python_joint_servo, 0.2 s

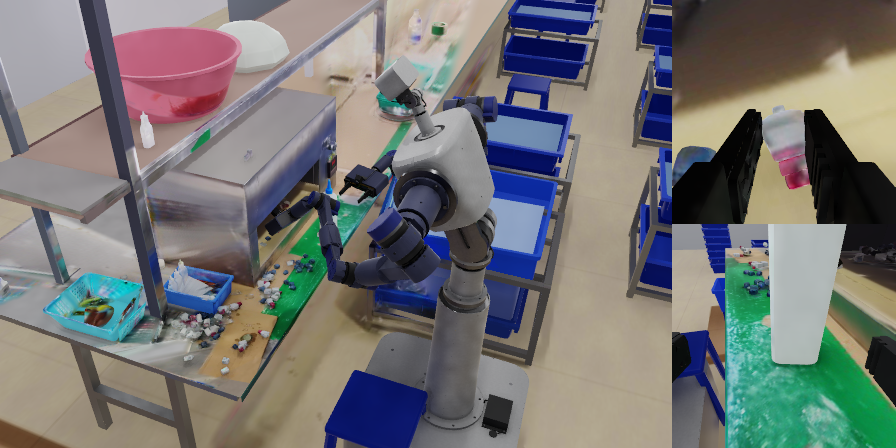R joints -75 37 85 -91 135 67 -104, 493 -367 101, 28 93 -23, 96 -28 1, 82. L joints 18 119 -33 -46 9 61 -50, 683 -94 77, 66 -21 -72, -30 -95 0, 18. Base. Camera -221 1524 1354, 31 -76 -56, -93 -38 0
right.servo_j([-1.308, 0.643, 1.483, -1.587, 2.354, 1.169, -1.811])
right.gripper.move(0.082)
left.servo_j([0.320, 2.071, -0.570, -0.808, 0.164, 1.064, -0.877])
left.gripper.move(0.018)
base.move(0.000, 0.000, 0.000)

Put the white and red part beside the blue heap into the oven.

left.servo_j([0.316, 2.066, -0.546, -0.806, 0.146, 1.057, -0.893])
left.gripper.move(0.033)
